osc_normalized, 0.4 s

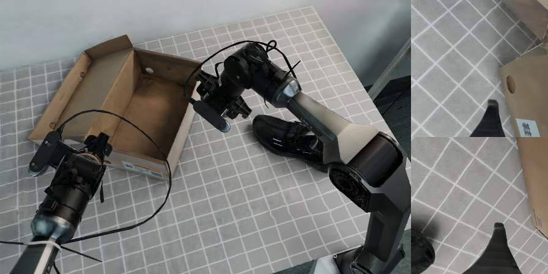R 427 -84 163, 29 14 -95, 74 60 32, 57. L 363 227 165, 53 14 -84, 66 -70 29, 62. Camera 26 58 810, 44 -13 -89, -28 -96 0

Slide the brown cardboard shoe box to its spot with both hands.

[0.099, 0.193, -0.031, -0.059, -0.095, 0.192, -0.14, 0.128, -0.120, -0.014, -0.020, 0.044, 0.161, -0.20]
